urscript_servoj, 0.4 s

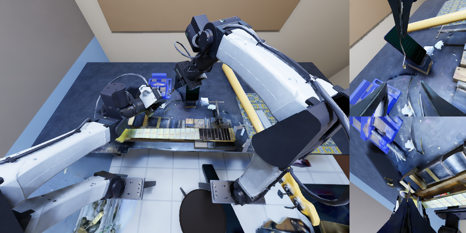R joints 25 111 114 -70 -24 82, 373 5 229, 14 52 -84, -75 -50 -44, 3. L joints -13 74 34 21 33 36, 346 75 191, 65 -71 -28, -75 -53 -40, 40. Camera 35 0 570, 49 3 -87, 3 -100 -2
servoj([0.4450, 1.9441, 1.9930, -1.2202, -0.4164, 1.4267]) # right
rq_move(248) # right
servoj([-0.2304, 1.2995, 0.5893, 0.3715, 0.5755, 0.6231]) # left
rq_move(151) # left

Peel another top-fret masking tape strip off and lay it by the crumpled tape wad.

servoj([0.4546, 1.9632, 2.0232, -1.2354, -0.4453, 1.4156]) # right
rq_move(255) # right
servoj([-0.2304, 1.2927, 0.5848, 0.4240, 0.5998, 0.6322]) # left
